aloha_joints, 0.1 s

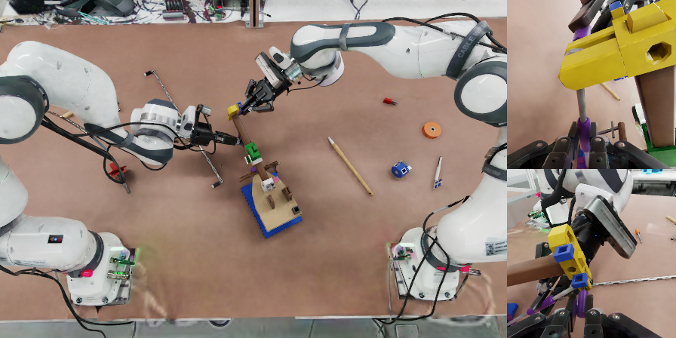R joints 1 45 45 -99 42 133 -112, 438 47 177, -41 75 -51, 89 46 -3, 11. L joints -2 27 -34 -135 -108 134 104, 350 57 115, -5 -93 -36, -52 -29 81, 13. Camera -85 18 1042, 34 0 -94, -1 -100 -1
[-0.035, 0.465, -0.599, -2.356, -1.891, 2.338, 1.824, 0.15, 0.013, 0.779, 0.779, -1.723, 0.727, 2.328, -1.958, 0.13]

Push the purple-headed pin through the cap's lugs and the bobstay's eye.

[-0.035, 0.465, -0.599, -2.356, -1.891, 2.338, 1.824, 0.00, 0.009, 0.783, 0.789, -1.727, 0.735, 2.331, -1.976, 0.00]
